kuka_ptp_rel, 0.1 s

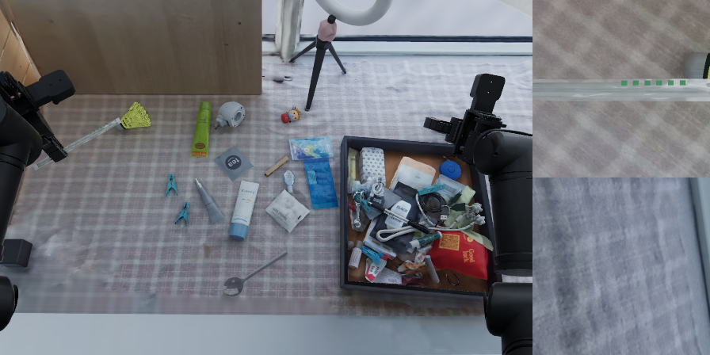R joints -47 -32 15 -53 -42 52 -10, 685 -474 31, 62 -15 -77, -23 -97 0, 75. L joints -60 39 -39 -55 -41 40 -89, 582 456 80, 11 8 -99, -80 -58 -13, 11. Camera 155 3 863, 42 -2 -91, -1 -100 2

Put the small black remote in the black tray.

R: PTP_REL {A1 -0.53, A2 0.34, A3 0.46, A4 1.36, A5 0.45, A6 -0.74, A7 0.56}
R: GRIP(76.1)
L: GRIP(0.0)
